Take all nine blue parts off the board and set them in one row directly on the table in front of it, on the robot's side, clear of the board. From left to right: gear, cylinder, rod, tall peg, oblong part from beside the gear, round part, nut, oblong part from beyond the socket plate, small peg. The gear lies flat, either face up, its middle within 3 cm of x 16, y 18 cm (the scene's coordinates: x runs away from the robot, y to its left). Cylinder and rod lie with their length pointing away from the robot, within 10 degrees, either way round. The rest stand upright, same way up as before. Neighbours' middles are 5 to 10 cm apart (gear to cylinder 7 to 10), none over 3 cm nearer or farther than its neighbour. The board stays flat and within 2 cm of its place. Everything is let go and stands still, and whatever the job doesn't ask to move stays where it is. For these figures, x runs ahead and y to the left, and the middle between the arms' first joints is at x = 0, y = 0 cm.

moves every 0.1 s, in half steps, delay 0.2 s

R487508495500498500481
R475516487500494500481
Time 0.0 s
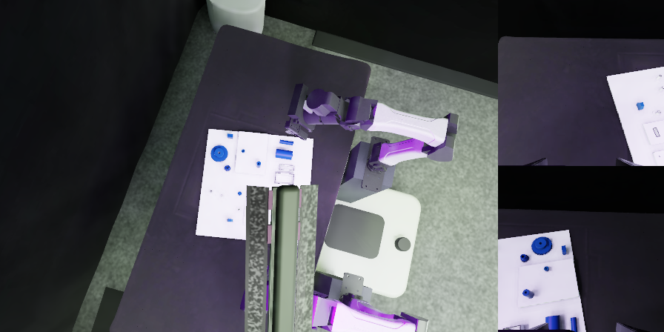C579 R534778341429567522527497596073 L502782220430568521527497596074

R450532476500490498491
R429550467499486494509
R405572460496482493500
R390576455497482495500
R375576452498482498500
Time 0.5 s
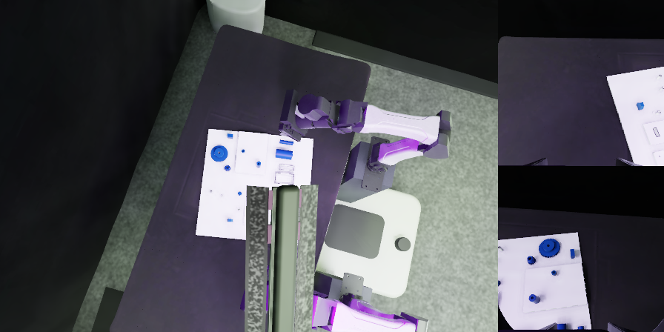C579 R527783338428568518521497598054 L502782220430568521527497596074

R366572452498482502500
R365574456499486504500
R369578463498488502500
R386574474498492502500
R400572485
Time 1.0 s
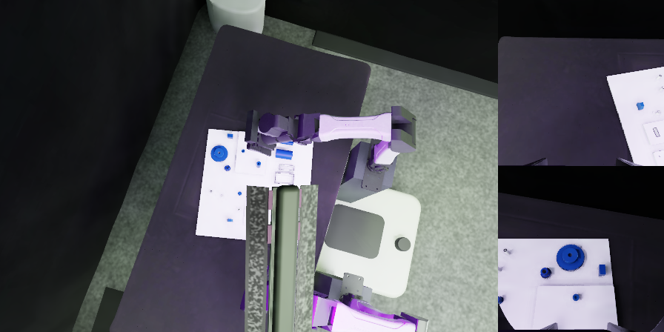C579 R502802328431572508509497600053 L502782220430568521527497596074

R427558494
R444548496
R464530496
R480518494
R489512494
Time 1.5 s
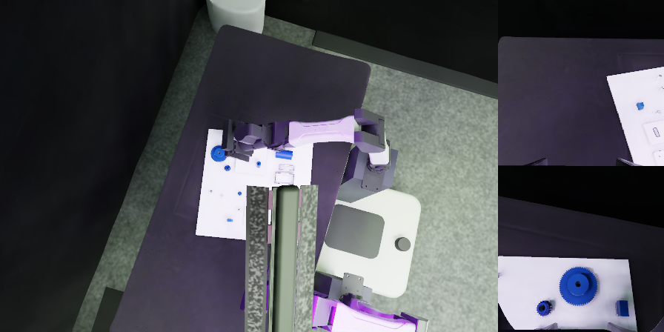C579 R488813327430571507507497600053 L502782220430568521527497596074

R492512493
R494514493
R496516493
R498518492
R499518494
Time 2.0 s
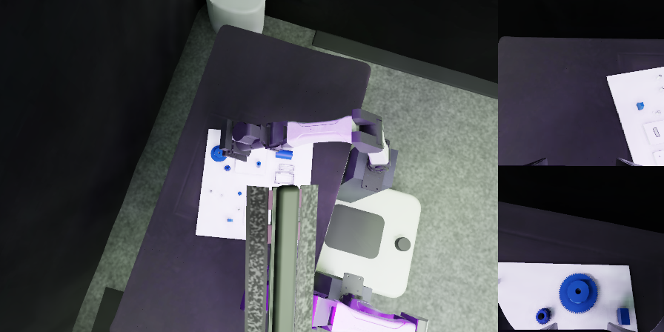C579 R487812327429570507507497600053 L502782220430568521527497596074

R501514494
R501510496
R499508496
R502508498
R500508498
R500508498
R501508496
R501508496
R502510498
R502510498
R502508498
R502508498
R502510498
R502510498
R502510498
R502510498
R502510498
R485522497
R469534499
R459538499
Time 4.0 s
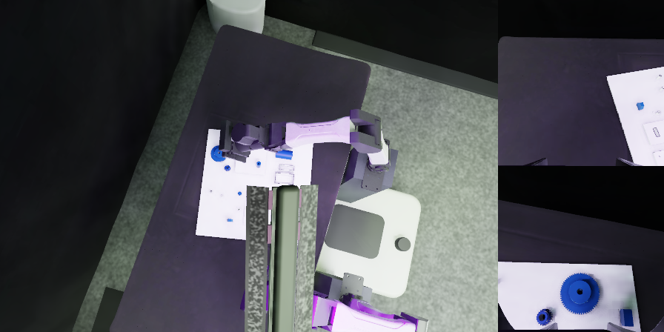C579 R486814327430571507507498600053 L502782220430568521527497596074

R463532498
R469522499
R471510500
R475504499
R480506500
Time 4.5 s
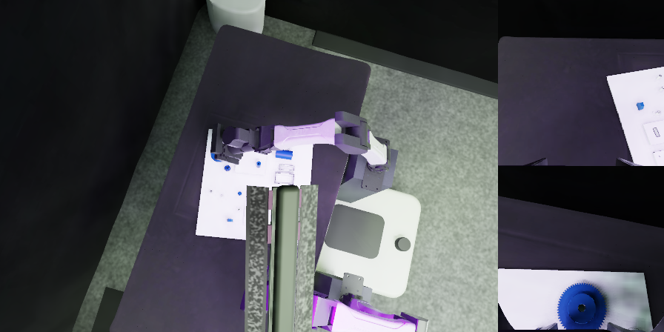C579 R479821327431572506507498600053 L502782220430568521527497596074

R484508500
R485510499
R485512499
R488510501
R492506500
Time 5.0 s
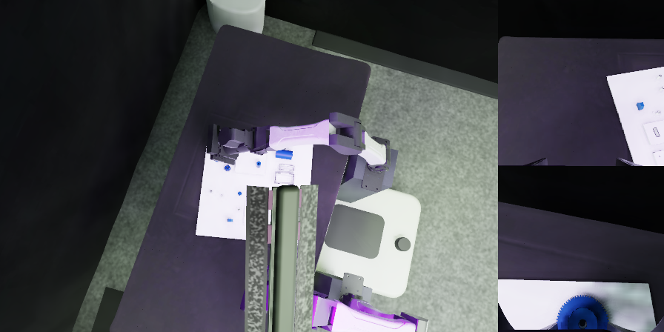C579 R476823327430571506507498600053 L502782220430568521527497596074

R496502501
R496498501
R496498501
hold
hold
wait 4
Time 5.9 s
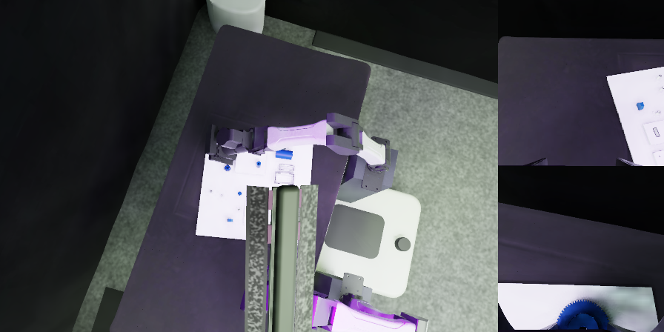C579 R475824327430571506507498600053 L502782220430568521527497596074

R500500500500500500460
R500500500500500500460
R500500500500500500461
R500500500500500500472
R500500500500500500472
R500500500500500500472
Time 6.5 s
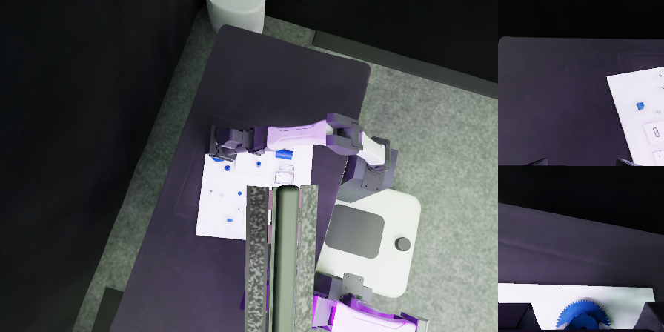C579 R475824327430571506507498600030 L502782220430568521527497596074

R500484500
R500468500
R502438500
R506416501
R535402472500494498490
R561396443500488498490
R594414405499480496490
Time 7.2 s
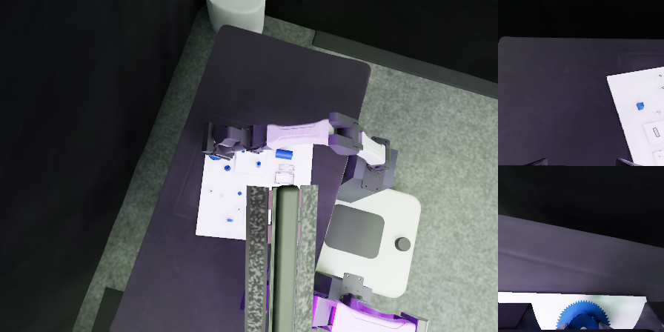C579 R472816327429570506507498600030 L502782220430568521527497596074

R610430379500474498490
R619460371499470496490
R620484375501470496490
R613492383502470498490
R606490388500470500490
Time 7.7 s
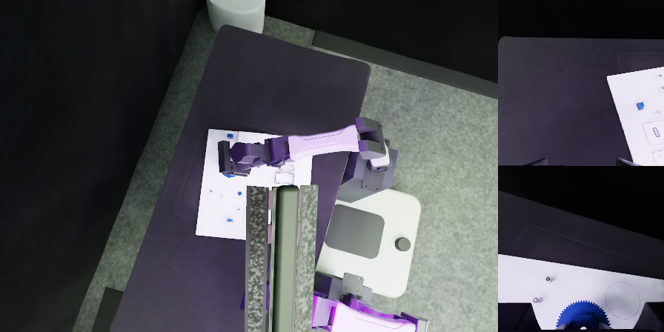C579 R490805303430571493489498599030 L502782220430568521527497596074

R600480388499468504490
R598472386498466509490
R598472386498464509490
R600476386497464507490
R598482388497462507490
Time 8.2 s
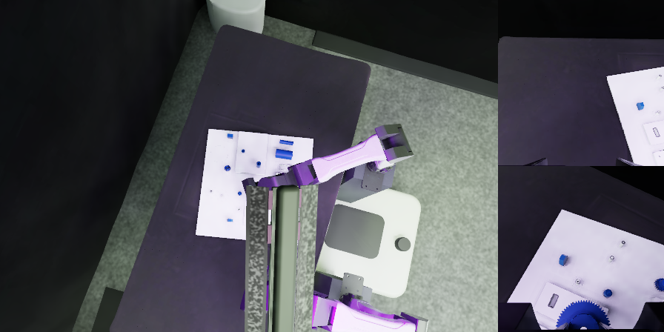C579 R511806277435573477465498594030 L502782220430568521527497596074

R601486390499462504490
R603488391498462502490
R601488392498462502490
R604494395498462502490
R602502397498462502490
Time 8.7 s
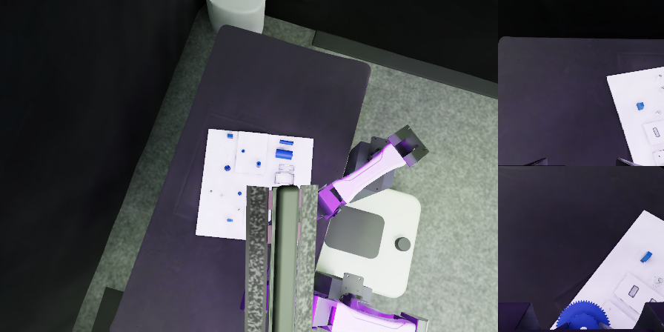C579 R529805253443572460442498581030 L502782220430568521527497596074

R597520403498464502490
R590538406498466502490
R564572437500478500490
R539598465502486500490
R517594494
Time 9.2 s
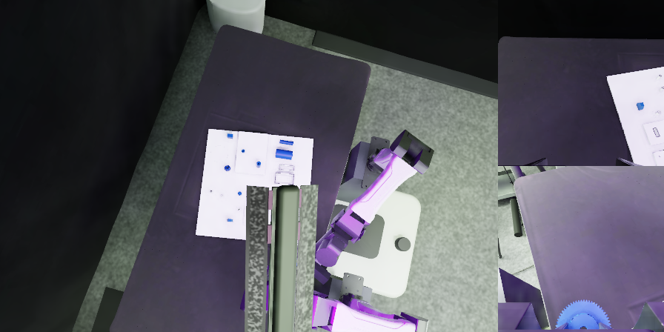C579 R550807228456570444420498560030 L502782220430568521527497596074

R501574504
R494538501495502505490
R489516498493502506490
R492510502495502505490
R495512505
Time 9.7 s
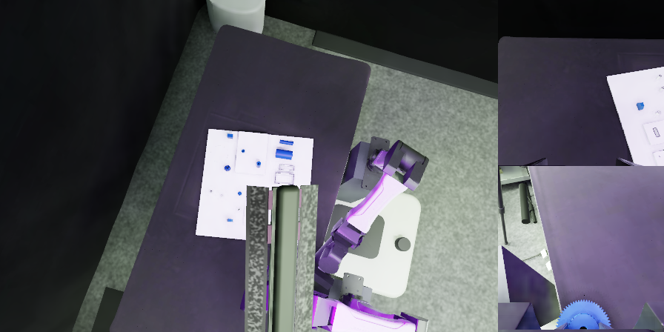C579 R554822226459572443418499558030 L502782220430568521527497596074

R500520510
R501524514
R502524518
R502522518
R503518516
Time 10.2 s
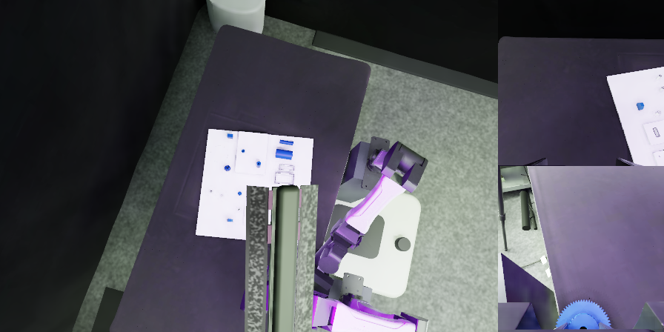C579 R553823225458570442418499558030 L502782220430568521527497596074

R503516516
R503516516
R502516518
R502516518
R504516518
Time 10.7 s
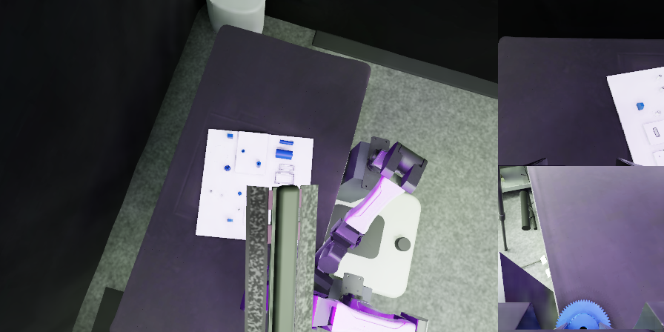C579 R553823225458569441418499558030 L502782220430568521527497596074

R504516518
R504516518
R504516520
R504514518
R504514518
R504514518
R504514518
R502514518
R502514518
R502514518
R504514518
R504514518
R503512516
R500506510
R497498505
R497496505
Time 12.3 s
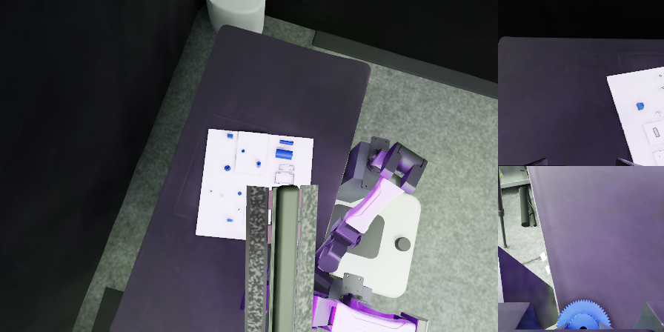C579 R554826226459571443418499558030 L502782220430568521527497596074

R497498505
R497498505
R497496505
R497496505
R497498505
R497498505500502500521
R497496505500502500521
R497496505500500500520
R499496504
R498496502
hold
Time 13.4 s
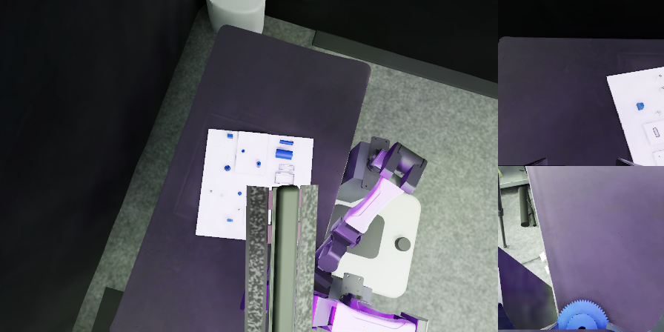C579 R553826226458571443419499558049 L502782220430568521527497596074

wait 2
R500482502
R500466502
R501434504
R498400502
R490380537500510500500
R484380575503518497500
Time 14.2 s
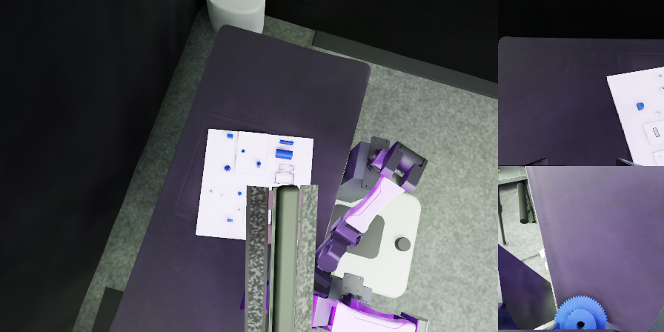C579 R554823227459573445419499558049 L502782220430568521527497596074

R485420626512528491500
R488460656519534484500
R494490669522540479500
R502510674521542477500
R507516669521544475500
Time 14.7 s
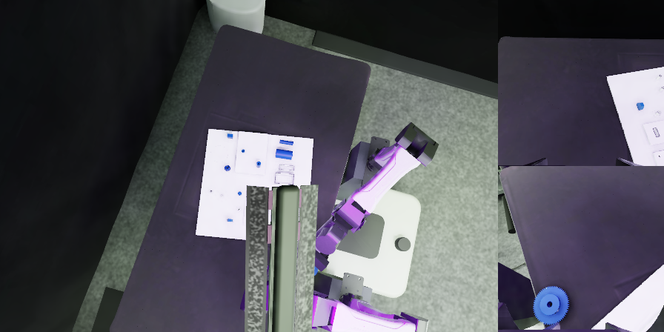C579 R546805247451574453430499572049 L502782220430568521527497596074

R507510660518544478500
R504502649514544479500
R505500642512544479500
R507500634510544479500
R508500627510544479500
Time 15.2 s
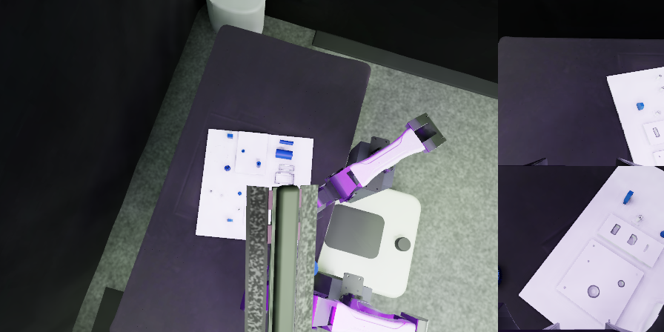C579 R542807278450583476456499590049 L502782220430568521527497596074

R506496620506544482500
R501490616505546485500
R495488614503546485500
R488488611503546485500
R486498603503542485500
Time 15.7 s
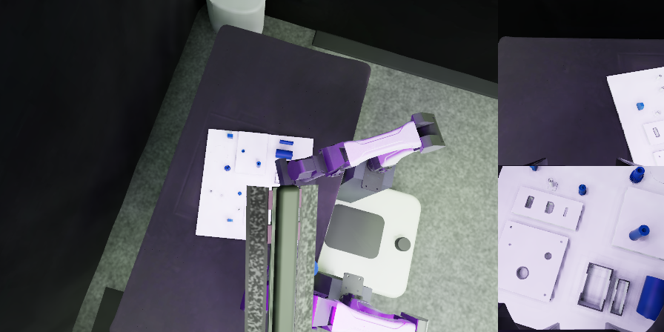C579 R541809305457590495487499599049 L502782220430568521527497596074

R487508597500540484500
R491518572501528485500
R488520550500520490500
R491510523501510496500
R491498506
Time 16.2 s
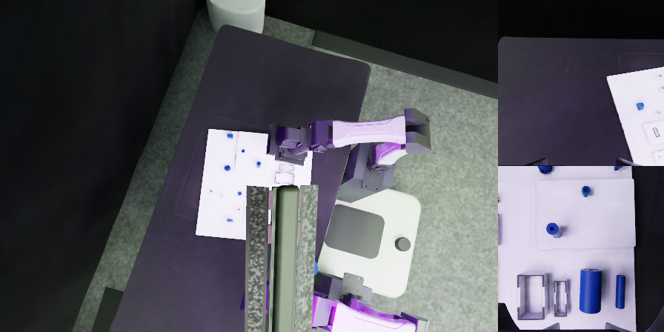C579 R538811323465593505512499599049 L502782220430568521527497596074

R490490500
R490488500
R490488500
R490488500
R490488500
R490488502
R490490500
R492492500
R496494499
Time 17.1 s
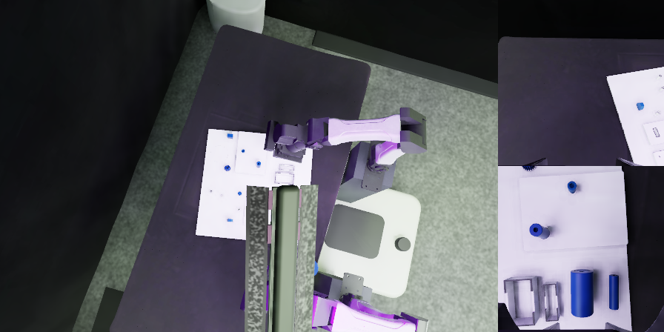C579 R538813325467594507516499599049 L502782220430568521527497596074

R496494499
R496494499
R496494499
R496494499
R496496499
R496496499
R496496499
R498496498
R498496498
R498496498
R498496498
R498496498
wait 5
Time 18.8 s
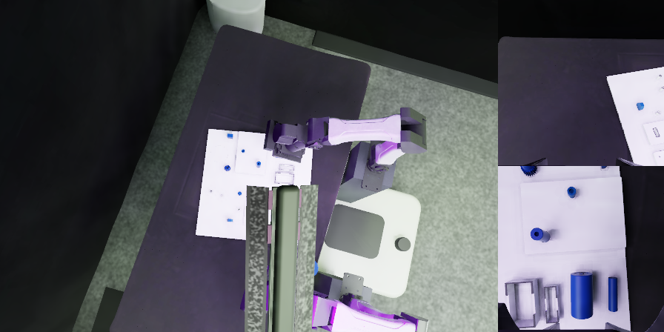C579 R537812325466594507516498599049 L502782220430568521527497596074

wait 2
R494520501
R488540503
R482554502
R484562502
R488556503
R488546503
R488536503
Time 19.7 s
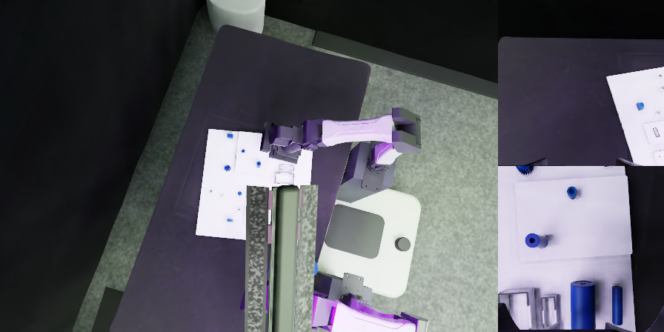C579 R534819325467594507516498599049 L502782220430568521527497596074

R492534502
R497534503
R498534502
R498534502
R500534502
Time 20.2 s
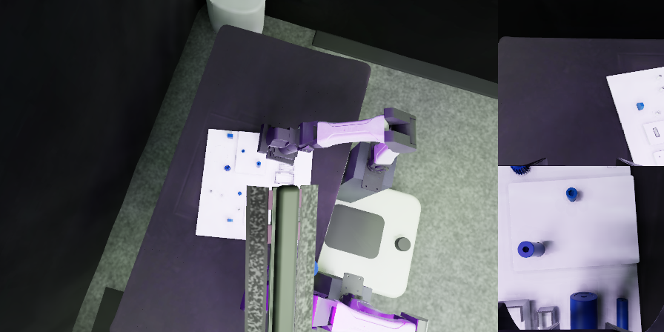C579 R532822325465593507516498599049 L502782220430568521527497596074

R502528502
R507524503
R507520503
R509518502
R511518502
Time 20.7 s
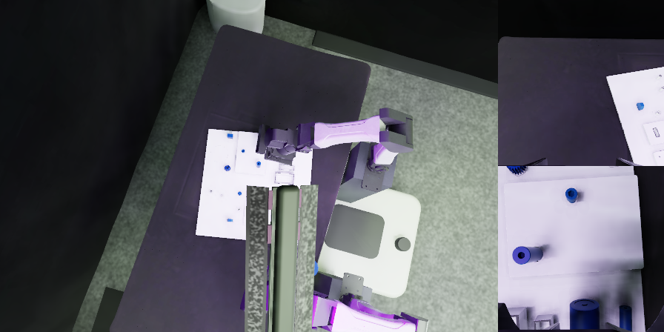C579 R531824325465593507516498599049 L502782220430568521527497596074

R511518502
R511518502
R511518502
R511518502
R511518502
R509516502
R504510501
R500504500
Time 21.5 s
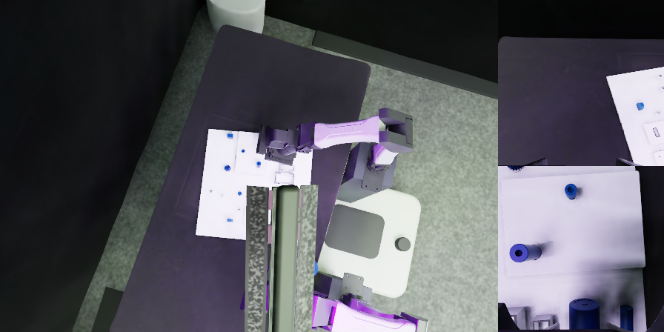C579 R532826325466594507516498599049 L502782220430568521527497596074

hold
hold
hold
hold
R500500502500500500460
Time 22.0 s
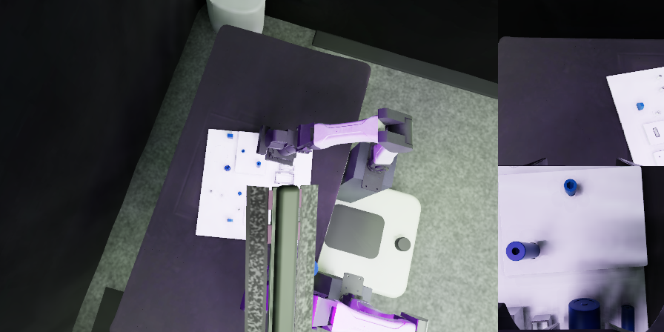C579 R532826325466594507516498599049 L502782220430568521527497596074

R500500500498500500460
R500500500498500500466
R500500500500500500472
R500500498500500500472
R500500498500500500472
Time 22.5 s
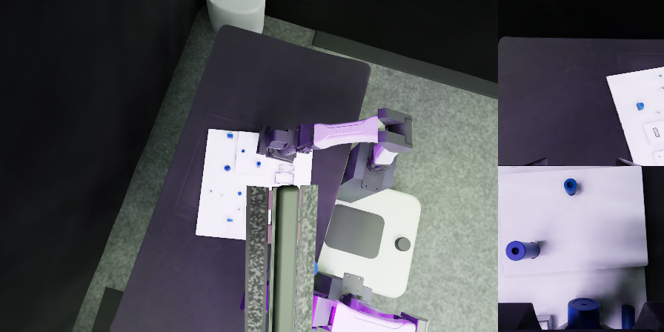C579 R532827325466594507516498599029 L502782220430568521527497596074

R500486500
R500470500
R500440500
R500410500
R506388472498502502490
R520378442
R543402398498504502490
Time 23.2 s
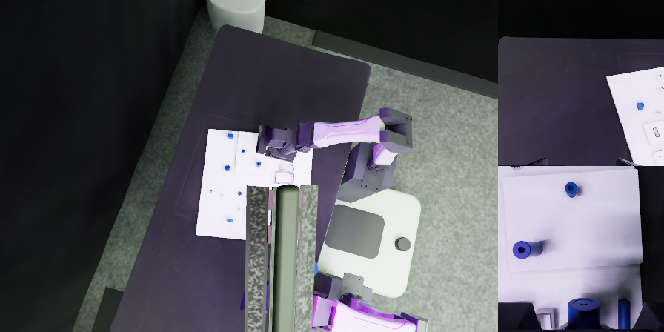C579 R531820325467594507516498599029 L502782220430568521527497596074

R559430370498506498490
R570460362497510497490
R569476368497514497490
R564482373500516498490
R564484373500516498490
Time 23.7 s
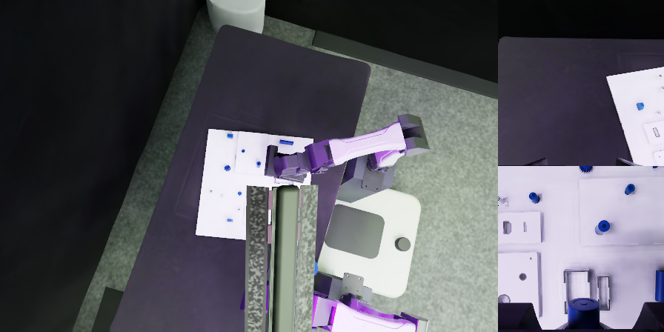C579 R539808299466594505512499599029 L502782220430568521527497596074

R560484374498518500490
R552484374498518500490
R545490371498520502490
R543498370498522502490
R544516376498524502490
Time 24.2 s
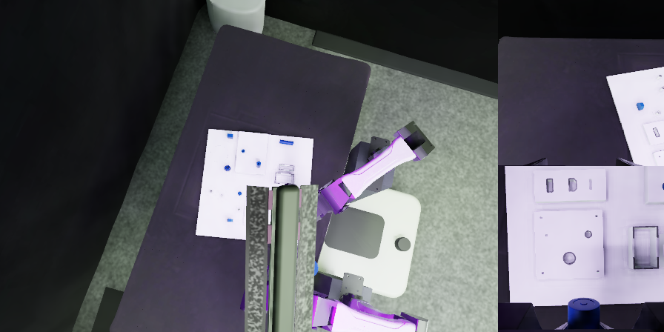C579 R552808271468594505512499599029 L502782220430568521527497596074

R540530383497526503490
R527550418497524503490
R513562446497522503490
R498556472495516505490
R491554488497512505490
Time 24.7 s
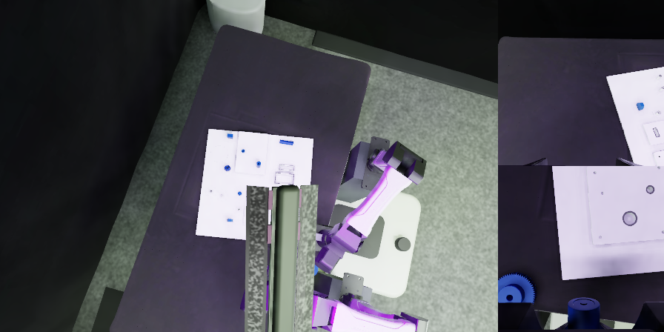C579 R562817249469595508519498598029 L502782220430568521527497596074

R490536492497508505490
R488522490495504505490
R488512490495504505490
R490510492497502505490
R492508493
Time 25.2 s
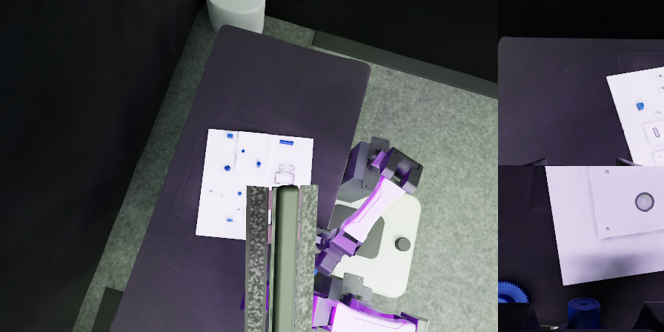C579 R561826249469595509523498597029 L502782220430568521527497596074

R495510497
R496508499
R498508500
R498506500
R498506500
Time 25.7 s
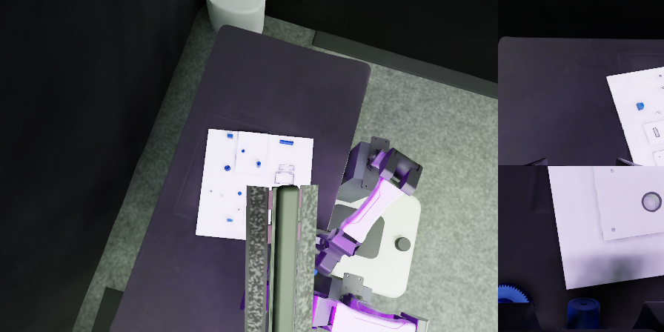C579 R561827248468594508524499597029 L502782220430568521527497596074

R496504501
R496502501
hold
hold
hold
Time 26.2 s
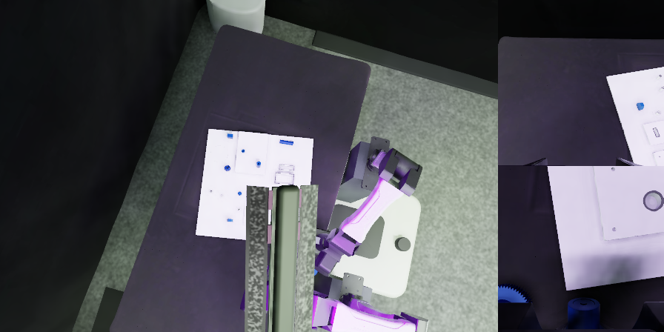C579 R561828248468594508524500597029 L502782220430568521527497596074

R498500500500502502521
R498500500500502500521
R498500500500502500520
hold
hold
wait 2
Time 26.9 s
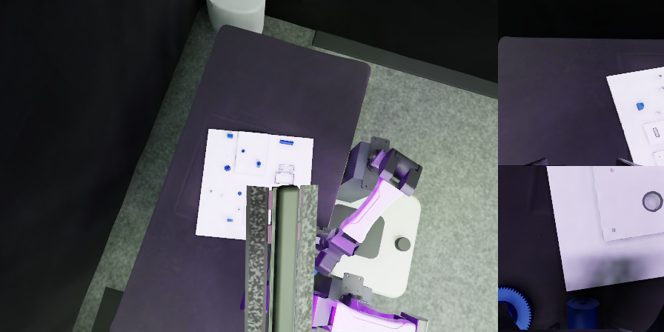C579 R561828248467594509524500597048 L502782220430568521527497596074

hold
R500484500
R500468500
R500438500
R497410497
R492392526498496502500
R489384562498492502500
R486404614500486502488
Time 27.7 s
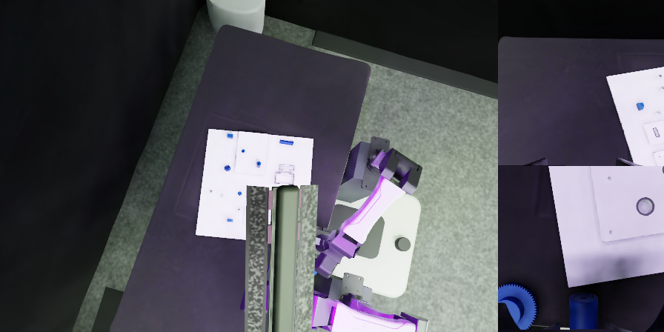C579 R560820247468594509525499597048 L502782220430568521527497596074

R480428642500482500488
R483462655503480497500
R486484651503478495505
R482492639502478498500
R478490632498478500500
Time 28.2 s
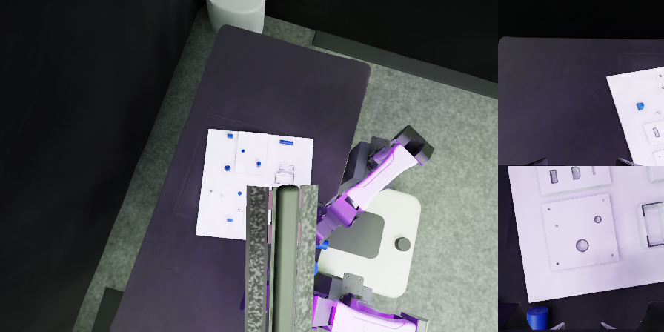C579 R554809275468594511524497597037 L502782220430568521527497596074

R472484631497480505500
R469484630495482505500
R469486630495482507500
R469488630497480507500
R468492626497480507500
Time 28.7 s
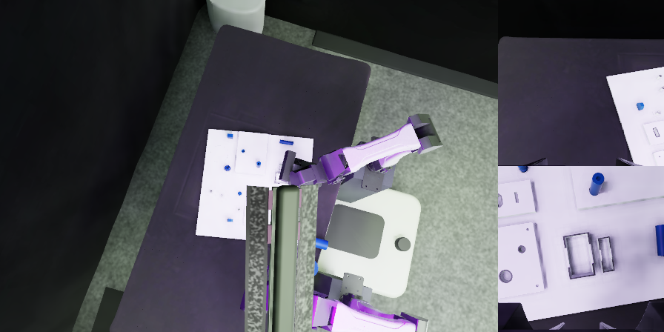C579 R549809306470595511525496597037 L502782220430568521527497596074

R467494620497478507500
R465500602497476507500
R460506587499474506500
R457508557498474511500
R457508536499476513500
